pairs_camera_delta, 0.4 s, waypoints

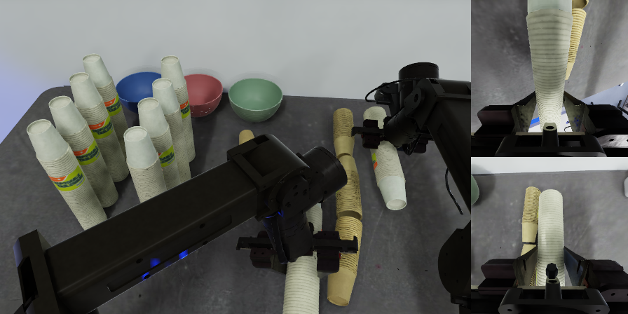R 325 -26 724, 7 24 97, 99 10 -10, 47. L 107 182 519, 31 72 63, 92 -7 -38, 46. Camera 607, 0 -68 -73

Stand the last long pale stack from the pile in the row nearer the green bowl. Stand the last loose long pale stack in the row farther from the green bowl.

R: position x=-71 y=+7 z=-56 rotation rx=-9.3 ry=-3.0 rz=-25.7 grip=-11 | L: position x=-46 y=-107 z=-15 rotation rx=+20.2 ry=-3.3 rz=-3.0 grip=-11
